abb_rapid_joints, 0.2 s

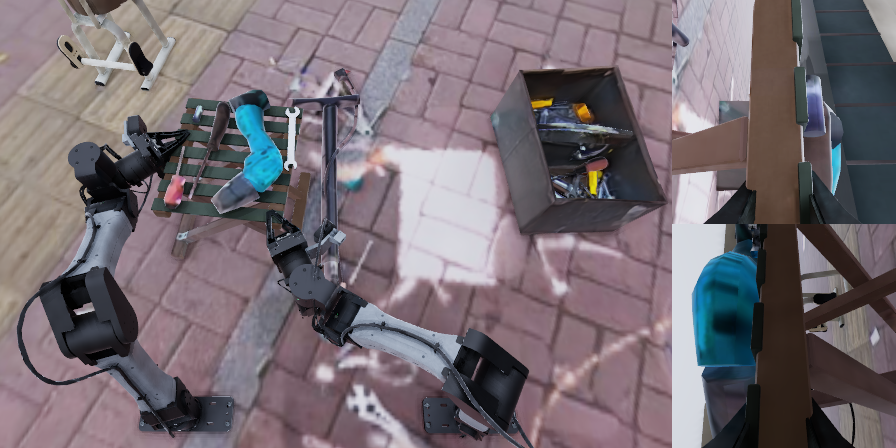R joints 60 102 68 34 33 90, 344 100 283, 89 45 0, 0 0 -100, 22. L joints 16 114 84 31 68 -91, 531 301 283, 62 -78 0, 0 0 100, 21. Camera 19 -25 992, 41 1 -91, 1 -100 -1
T_ROB_R: MoveAbsJ [60.1,102.2,68.0,34.3,33.5,90.0], vmax, fine, tool0;
T_ROB_R: g_MoveTo 21.8;
T_ROB_L: MoveAbsJ [15.9,114.1,83.5,31.4,67.5,-90.7], vmax, fine, tool0;
T_ROB_L: g_MoveTo 20.9;

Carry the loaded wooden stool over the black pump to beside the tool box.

T_ROB_R: MoveAbsJ [60.1,100.8,69.2,37.1,33.5,89.4], vmax, fine, tool0;
T_ROB_R: g_MoveTo 10.2;
T_ROB_L: MoveAbsJ [15.9,112.1,84.9,33.9,67.5,-89.9], vmax, fine, tool0;
T_ROB_L: g_MoveTo 10.9;
